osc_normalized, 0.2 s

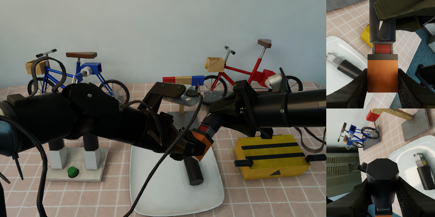R 308 -96 221, 44 72 -54, -11 -56 -82, 36. L 249 -32 197, 17 -76 -63, -70 -54 46, 39. Camera 15 16 541, 70 1 -72, 0 -100 -2

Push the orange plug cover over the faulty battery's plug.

[0.000, -0.002, -0.007, 0.004, 0.004, -0.004, 1.00, 0.026, -0.018, 0.012, -0.001, -0.004, -0.014, 1.00]
